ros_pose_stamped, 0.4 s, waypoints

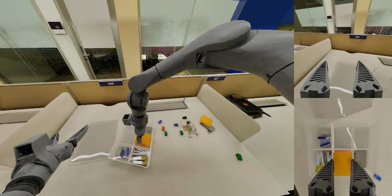R 327 65 75, 0 0 -100, 98 -20 0, 71. L 285 411 234, 86 32 -39, 35 -94 0, 119. Base. Camera 56 27 631, 78 0 -62, 0 -100 0
right_pose: {position: {x: 0.3270, y: 0.0651, z: 0.0750}, orientation: {x: -0.774, y: -0.633, z: 0.002, w: 0.001}}
right_gripper: {position: 0.0713}
left_pose: {position: {x: 0.2852, y: 0.4106, z: 0.2338}, orientation: {x: -0.821, y: -0.149, z: -0.542, w: 0.100}}
left_gripper: {position: 0.1191}
base: {forward: 0.0000, left: 0.0000, turn_left: 0.000}

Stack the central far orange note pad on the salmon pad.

right_pose: {position: {x: 0.3279, y: 0.0655, z: 0.0615}, orientation: {x: -0.774, y: -0.633, z: 0.002, w: 0.001}}
right_gripper: {position: 0.0620}
left_pose: {position: {x: 0.2852, y: 0.4105, z: 0.2340}, orientation: {x: -0.821, y: -0.149, z: -0.542, w: 0.099}}
base: {forward: -0.0001, left: 0.0002, turn_left: 0.000}
